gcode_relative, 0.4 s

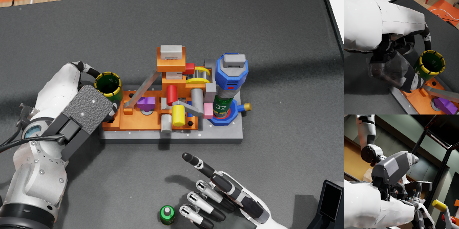R 259 -23 196, 30 45 84, 71 48 -51, 49, tips 11 73 185, 0 137 184, -11 82 116, -28 85 117, -46 87 119. L 443 90 64, 27 -65 -71, -92 -39 1, 40, tips 6 -74 186, -4 -132 181, -16 -83 118, -33 -83 117, -51 -87 118. Camera 94 36 769, 39 -5 -92, -14 -99 0

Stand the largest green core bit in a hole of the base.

T1 G91 G1 X0.0 Y0.0 Z0.0 A0.0 B0.0 C0.0 S54.6
T2 G91 G1 X0.5 Y0.1 Z1.2 A-0.2 B-0.5 C0.1 S44.7
